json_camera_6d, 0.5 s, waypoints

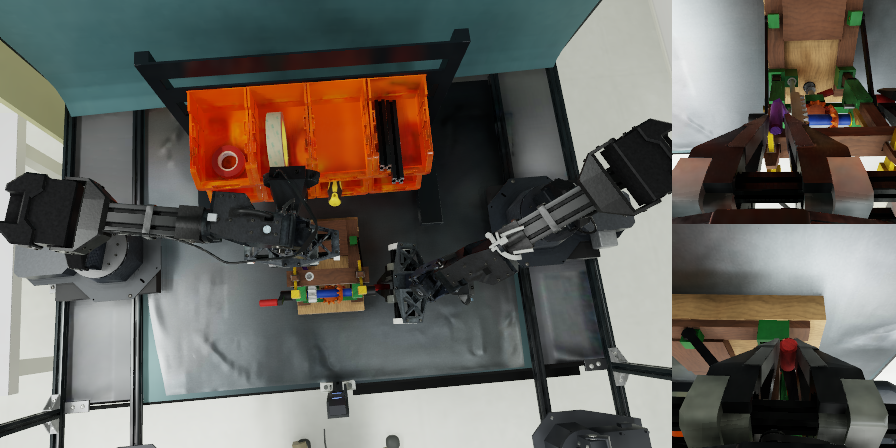R 98 129 934, -42 22 88, 4 97 -23, 10. L -69 55 811, 1 22 98, 100 -4 0, 11. Camera 1043, 0 -22 -98
{"right": {"position": [0.098, 0.129, 0.934], "rotation": [0.907, 0.058, 0.418, 0.041, 0.973, -0.225], "gripper": 0.010}, "left": {"position": [-0.069, 0.055, 0.811], "rotation": [-0.042, -0.975, 0.219, 0.999, -0.043, 0.002], "gripper": 0.011}}

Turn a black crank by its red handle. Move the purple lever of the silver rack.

{"right": {"position": [0.103, 0.174, 0.889], "rotation": [0.906, 0.051, 0.420, 0.053, 0.971, -0.232], "gripper": 0.000}, "left": {"position": [-0.069, 0.055, 0.811], "rotation": [-0.039, -0.975, 0.217, 0.999, -0.041, -0.002], "gripper": 0.010}}
